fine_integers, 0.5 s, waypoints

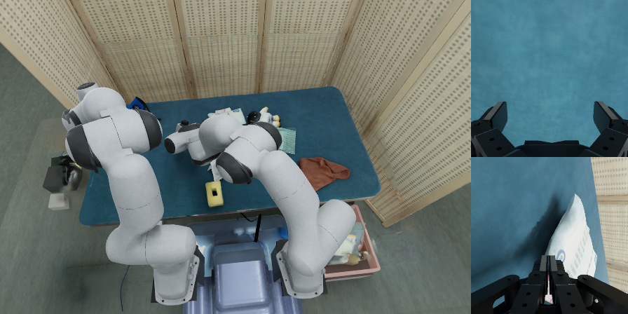R 642 115 46, 69 -45 -57, 48 -31 82, 1. L 484 524 126, -24 -4 -97, 14 -99 0, 85. Camera -171 0 1114, 51 -1 -86, -4 -100 -2
64210,11537,4605,19659,10629,5527,145,48410,52355,12615,30883,2211,-3879,8493

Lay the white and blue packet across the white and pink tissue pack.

64323,11730,4767,19557,10585,5617,0,48351,52399,12633,30908,2277,-3864,8500
